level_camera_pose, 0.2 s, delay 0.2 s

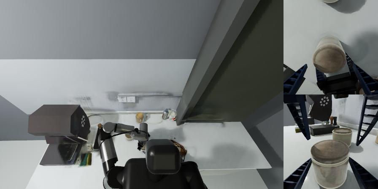R 48 1150 347, -93 11 35, 36 0 93, 84. L 34 1094 352, 1 100 0, 62 0 78, 101. Camera 1200, 1 74 67, 100 -1 0
R512788337407511535536500593084 L508774338501600500562500578101

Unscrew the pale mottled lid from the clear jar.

R512788337407511535536500593071 L508779338500600500562500578101
